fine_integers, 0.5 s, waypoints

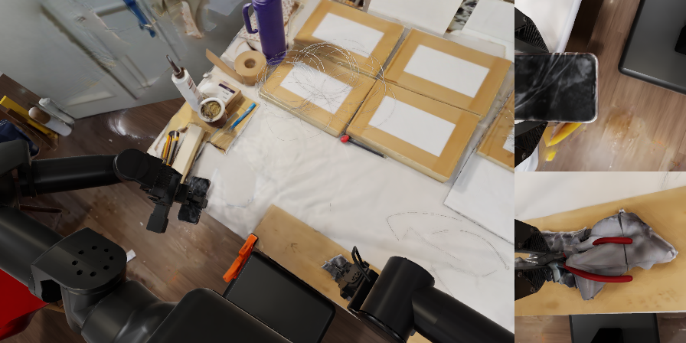R 260 -127 45, 3 18 -98, -99 10 -1, 14. L 183 401 0, 0 0 -100, -33 95 0, 77. Camera 216 -26 915, 18 30 -94, 55 -82 -16
26049,-12687,4527,-20099,22268,1712,1420,18268,40059,-46,5203,-30969,-5,7746

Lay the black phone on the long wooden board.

26044,-12675,4485,-20110,22295,1745,3014,18270,40063,-42,5206,-30976,14,3651
